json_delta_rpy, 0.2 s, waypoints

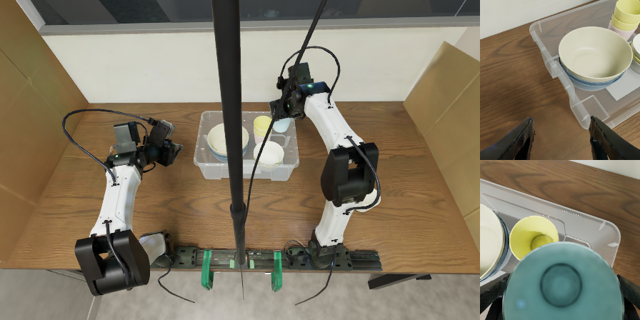R 459 -145 241, 55 21 -81, 32 -95 -2, 77. L 314 227 230, 72 -41 -56, -49 -87 0, 45. Camera -190 -15 882, 56 3 -83, 2 -100 -2

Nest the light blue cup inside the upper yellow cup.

{"right": {"position": {"x": -5.7, "y": 5.0, "z": 19.5}, "rotation": {"roll": -0.3, "pitch": -2.9, "yaw": -0.9}, "grip": 0.39}, "left": {"position": {"x": -7.5, "y": -7.6, "z": 9.7}, "rotation": {"roll": -1.9, "pitch": -2.3, "yaw": -4.0}, "grip": 0.49}}
